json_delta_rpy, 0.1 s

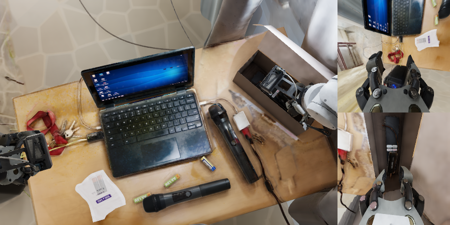R 403 -448 91, 31 -5 -95, 56 -79 22, 36. L 412 215 276, 32 -53 -79, -93 0 -38, 62. Camera 212 -29 1104, 24 -7 -97, -27 -96 0

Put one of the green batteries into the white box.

{"right": {"position": {"x": -3.0, "y": 8.4, "z": 10.0}, "rotation": {"roll": 0.0, "pitch": 0.0, "yaw": 1.2}}}
